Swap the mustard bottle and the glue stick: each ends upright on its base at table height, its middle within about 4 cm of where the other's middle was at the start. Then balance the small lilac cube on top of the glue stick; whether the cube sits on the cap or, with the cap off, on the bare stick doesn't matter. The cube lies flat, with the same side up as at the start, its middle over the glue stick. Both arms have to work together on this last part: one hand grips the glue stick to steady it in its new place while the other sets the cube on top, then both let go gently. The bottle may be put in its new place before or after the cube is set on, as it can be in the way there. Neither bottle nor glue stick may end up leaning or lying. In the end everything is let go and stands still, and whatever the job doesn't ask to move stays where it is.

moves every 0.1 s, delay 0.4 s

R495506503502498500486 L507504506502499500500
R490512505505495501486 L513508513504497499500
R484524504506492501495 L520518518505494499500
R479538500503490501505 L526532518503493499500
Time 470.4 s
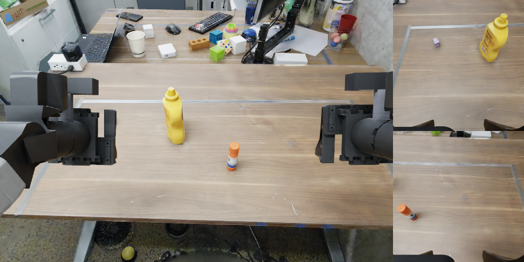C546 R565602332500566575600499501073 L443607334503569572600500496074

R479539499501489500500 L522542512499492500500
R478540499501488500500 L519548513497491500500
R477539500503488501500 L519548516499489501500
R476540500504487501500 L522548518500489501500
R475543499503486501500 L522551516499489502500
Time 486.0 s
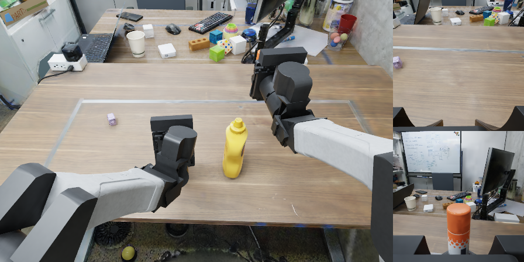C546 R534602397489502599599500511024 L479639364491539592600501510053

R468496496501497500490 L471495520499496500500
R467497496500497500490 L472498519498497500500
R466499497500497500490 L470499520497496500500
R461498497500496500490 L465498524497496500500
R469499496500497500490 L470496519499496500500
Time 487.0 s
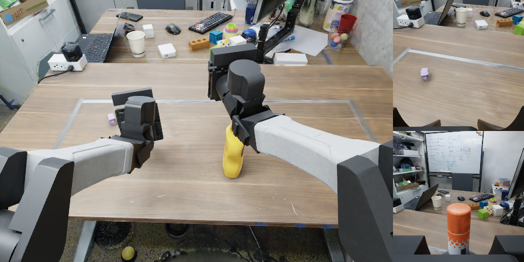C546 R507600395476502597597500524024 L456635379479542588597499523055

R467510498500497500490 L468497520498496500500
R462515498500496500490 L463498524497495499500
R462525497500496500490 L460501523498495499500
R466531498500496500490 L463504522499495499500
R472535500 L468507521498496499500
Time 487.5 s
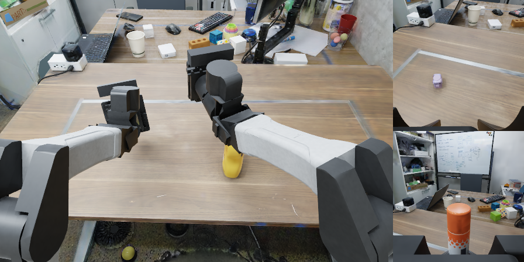C546 R492600394469502595595500531024 L445636386474545585595500530055

R482538502500499500490 L476511518498498500500
R487539502 L479512516
R490541502 L481513514499499500500
R493531500 L485508511
R495536499 L487506510
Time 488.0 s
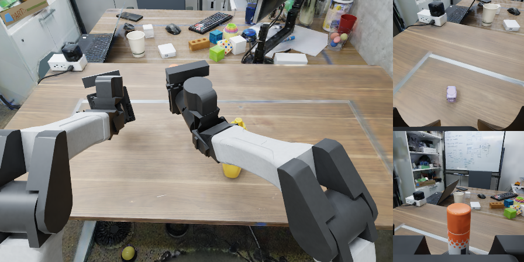C546 R479612394464503593593500536024 L432637395468548582593499537055

R495538499 L489505509
R495544500 L489506510
R496554499 L489505507
R496553499497500498490 L489502505
R497541499 L490498504
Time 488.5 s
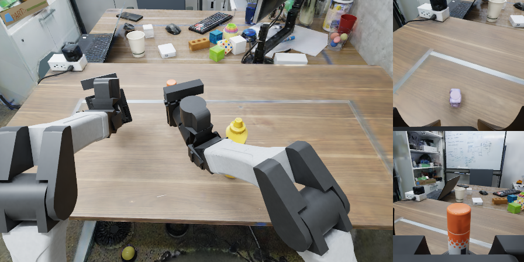C546 R477624396463502593593500537024 L428643398467550580592500538055

R497529499 L490496505
R496518499 L491497504
R496513500 L491498504
R496510499 L492500502
R496510499 L495500501
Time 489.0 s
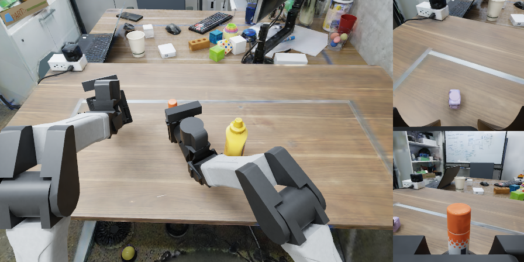C546 R476644397463504593593500537024 L428645400467550580593500538055

R497509499
R497509499
R497508498
R497508498
R497508498
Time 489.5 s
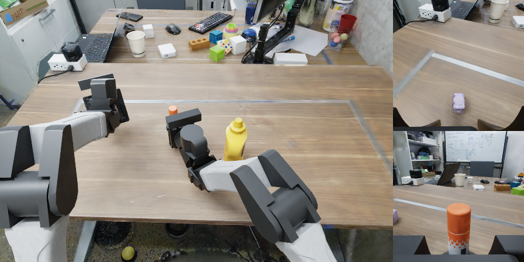C546 R476649397463504593593500537024 L425644401467549581592500538055

R497506498
R497504498
R497501498
R497501498
R497501498
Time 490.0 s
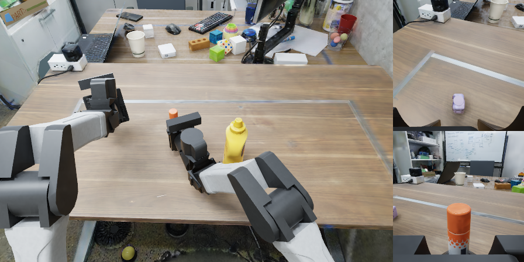C546 R476652398463503593593500537024 L425644401467549581592500538055

R497501498
R497502498
R497502498
R498502498
R499501499
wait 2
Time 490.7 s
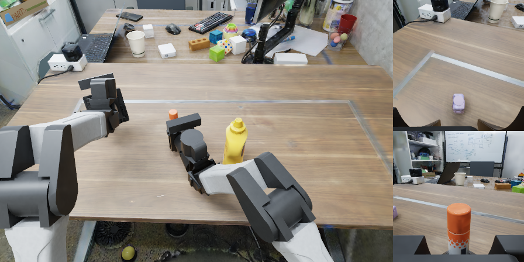C546 R476653397463502593593500537024 L425644401467549581592500538055

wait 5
L496504508
L493507515
L491512520
L487514519
L486516515499499501500
L487515513
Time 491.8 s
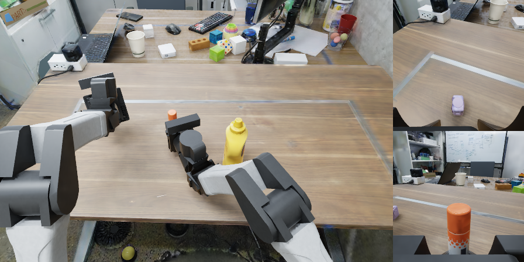C546 R475653397463502593593500537024 L425644403467548581592499538055

L490515510
L492513509
L493510506
L493508505
L493504503
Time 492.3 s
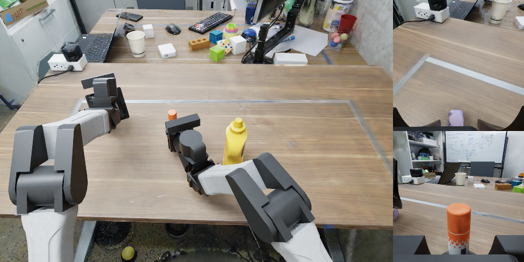C546 R475653397463502593593500537024 L422650410467548581592499538055

L494501502
L494500501
L495499500
L495500500
L495501499
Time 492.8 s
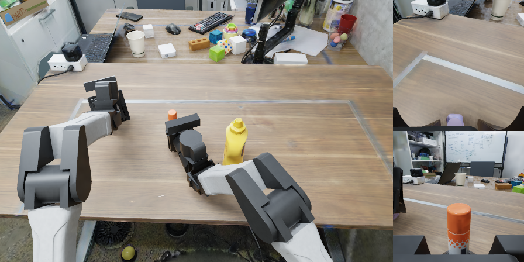C546 R475653397463502593593500537024 L422654413467548581592500538055

L495500499500500500493
L497501499500500500493
L499501499500500500487
L501502499500500500487
L501502499499500500487
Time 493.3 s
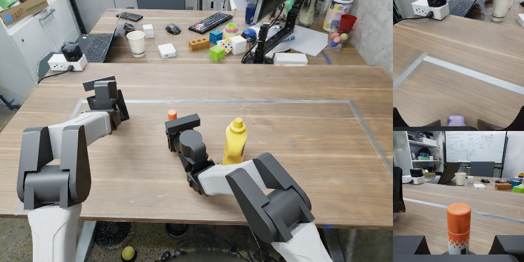C546 R475653397463502593593500537024 L421654413467548581592500538053

L501502499499500500487
L501502499499500500487
L502502499499500500489
L501502499499500500493
L501502499499500500493
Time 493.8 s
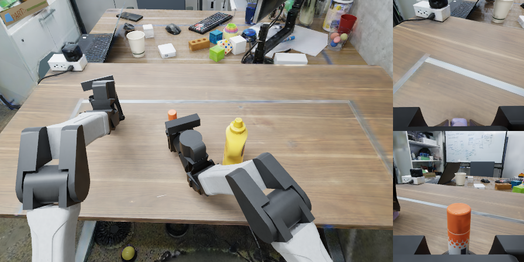C546 R475653397463502593593500537024 L420654413466547581592499539026

L501491499499500500493
L501481498
L501461499
L502441500
L510429500505508500490
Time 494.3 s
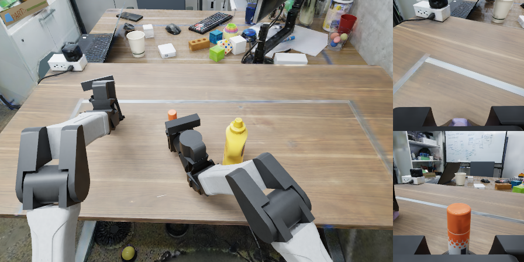C546 R475653397463502593593500537024 L420654413466548581592500539020

L510430505510508500490
L517420505511514500490
L524427500510518500490
L530433498509523500490
L534442495509526501490
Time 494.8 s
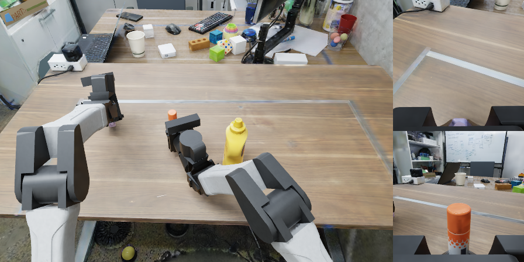C546 R475653397463502593593500537024 L421651410469556577593503536020

L535454490506528501490
L536466487504528501490
L537471486503529501490
L537471484503529501490
L537467484504529500490
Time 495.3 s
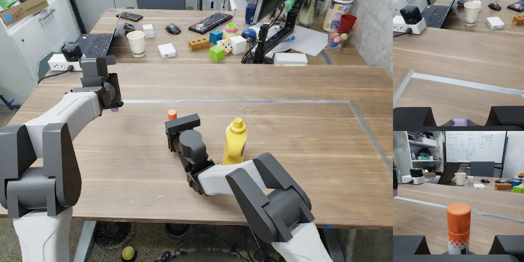C546 R475653397463502593593500537024 L427636411485551584598500517020

L538463484505529500490
L538461485506529500490
L538458486507529500490
L539452489509529500490
L544447492512529500490
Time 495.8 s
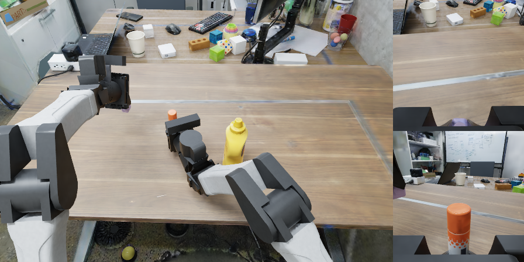C546 R475653397463502593593500537024 L440633407518553583598498480020

L549450493512529500490
L554461491510526500490
L553469492509522499490
L547478493507517499490
L531482495506511500490
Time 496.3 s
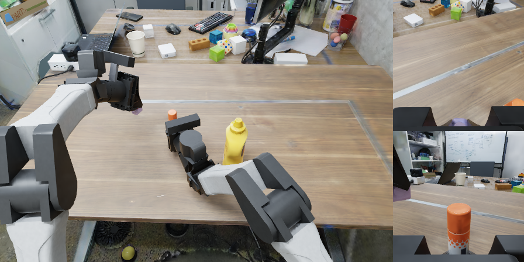C546 R475653397463502593593500537024 L451630401544555571586495450020

L524484497505507500490
L520486498504505500490
L521487498504505500490
L522487498504505500490
L520488498504504499490
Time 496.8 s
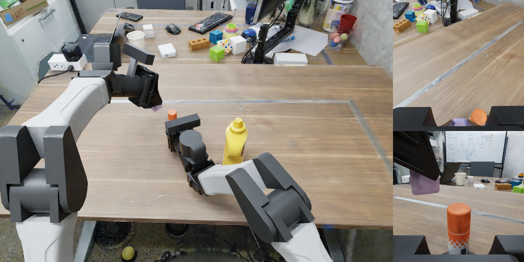C546 R475653397463502593593500537024 L467625399560551562573497431020

L518488499504504499490
L516489498503503499490
L516490498503503499490
L517491498503503500490
L514491498503503500490
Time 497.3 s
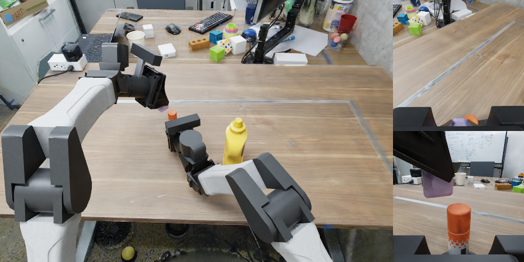C546 R475653397463502593593500537024 L472625398563550560570498428020

L511491499503502499490
L508491500503502499490
L507491499
L507492499
L507492499
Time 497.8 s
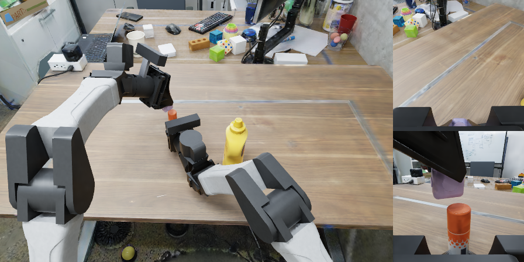C546 R475653397463502593593500537024 L475625397564550558568499427020

L506492499
L505494498
L504494498
L501495499
L500495499
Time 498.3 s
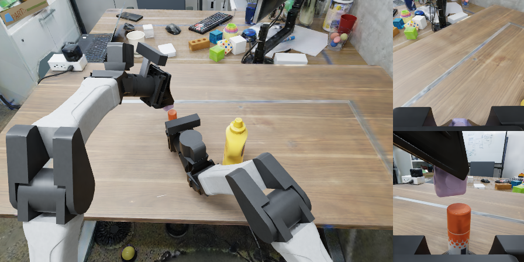C546 R475653397463502593593500537024 L475624398564549559568499426020

L499495499
L499495499
L499495499
L499496499
L499496499
L499496499
L499496499
L499496499
L499497499
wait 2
L500503500
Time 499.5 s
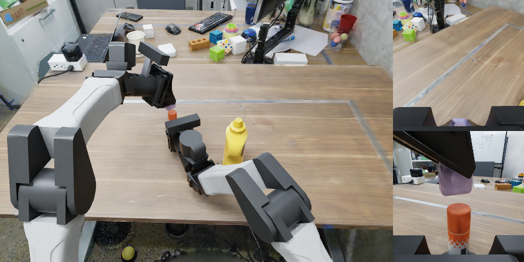C546 R475653397463502593593500537024 L477623398565548558567500425020

L500504500
L500503500
L499503500
L500503500
L500503500
L500503500
L499503500
L499502500
L501505500
L502508501
L502507500
L503507500
L504508501
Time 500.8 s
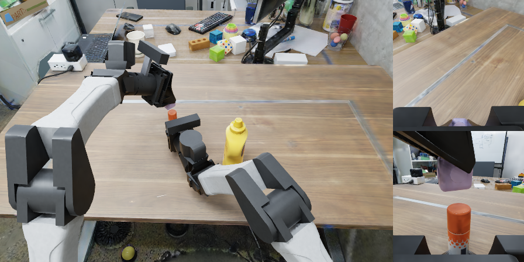C546 R475653397463502593593500537024 L477623397565548558567500425020

L504508501
L504508501
L504509500
L504509500
L504507500
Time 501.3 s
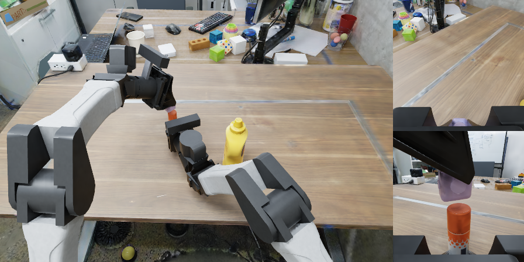C546 R475653397463502593593500537024 L477625397565548559567500425020

L504505500
L504503500
L504503500
L504503501
L504503501
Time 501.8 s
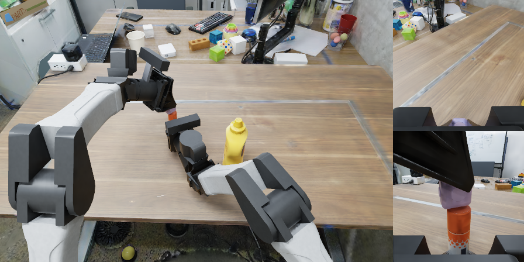C546 R475653397463502593593500537024 L477627397565548559567500425020

L503503501
L501503501
L499503501
L498503501
L498503501
L499503501
L499503501
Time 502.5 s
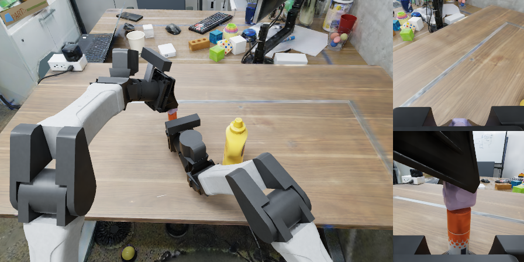C546 R475653397463502593593500537024 L478627397566548558566500425020

L499503501
L500503500
L500502500
L500503500
L500503500499500501521
L500503500499500501521
L500502500499500501516
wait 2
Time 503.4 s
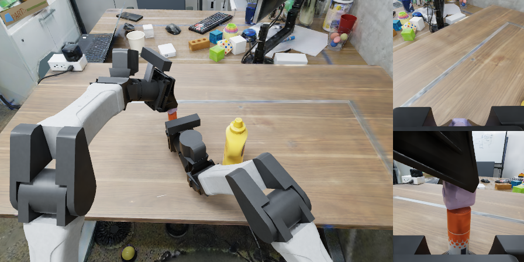C546 R475653397463502593593500537024 L478627397565548559567500426021

hold
L501499502
R500501500500500500536 L501499502
R500501500500500500536 L501498503
R500500500500500500533 L500497502
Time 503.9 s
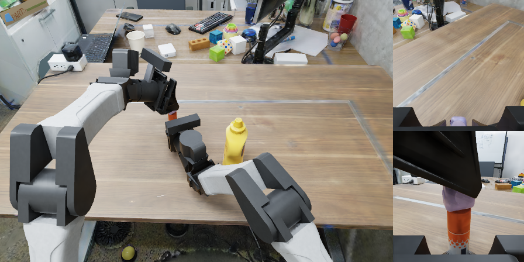C546 R475653397463502593593500537024 L478628397565549558567500426038

R500500500500500500512 L500497502
L500498501
hold
hold
hold
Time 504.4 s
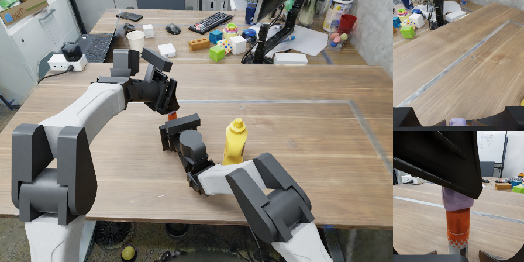C546 R475653397463502593593500537061 L478628397565549558567499426038

hold
R502500496500500500511
R503499492500500500511
R506497486500500500506 L500500500500500500518
R505487483 L500499500500500499518
R506479479 L498494497500500499522
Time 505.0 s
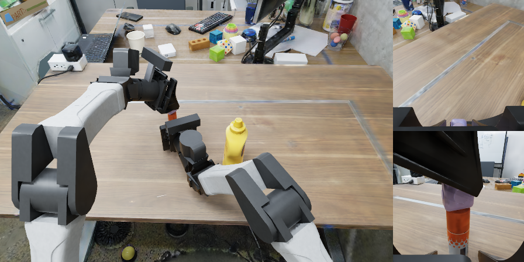C546 R475653397463503593593500537062 L478627398565549558567500426038

R506478476502500502500 L495489495500500500512
R505476475503500502500 L490481490500500500507
R505475476503500502500 L484471487
R503474480503500502500 L478461483504500499500
R502473486503500502500 L475452480506500498500
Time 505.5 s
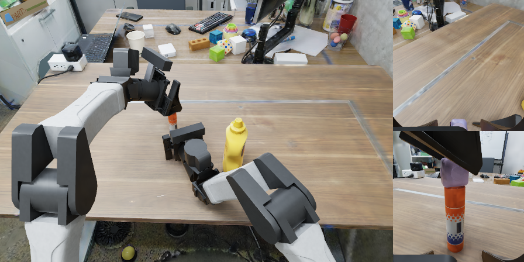C546 R479657390463505593593500537071 L478628397565549558567500426069

R500472491504501503500 L473451480506500498500
R499472496504501503500 L475461479504500499500
R497472499505501503500 L480475479
R497472500504501503500 L484484480
R496472500504500503500 L485486481
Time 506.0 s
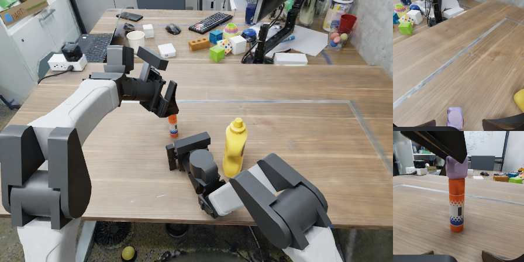C546 R482657382463507593593499537071 L475626393565552556566498425070

R496472500505500503500 L486485483
R496472500505500503500 L487483484
R496474501504500503500 L487481484
R498481501503501502500 L487482483
R500490501 L487483483
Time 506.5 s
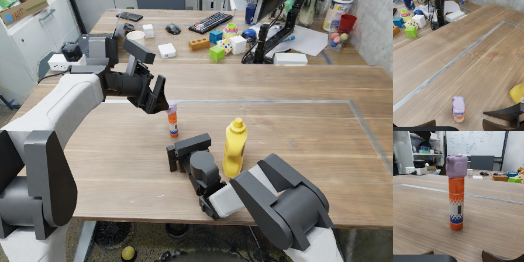C546 R483657381463507593593499537071 L469618389565551557566499425070

L488484484
R501504500 L491486486
R500504500 L493487487
R500504500 L493488488
R500503500 L493488488
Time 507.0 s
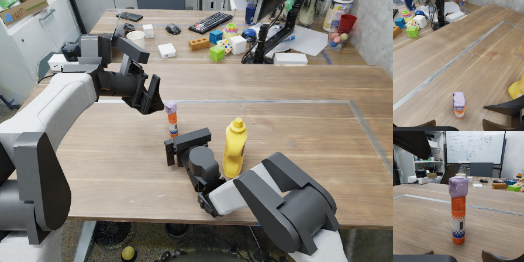C546 R481649381463502593593500537071 L466616387565551557566500425070

R500503500 L493487488
R500503500 L494487492
R500503500 L497489495
R500503500 L500496497
R500503500 L501502499
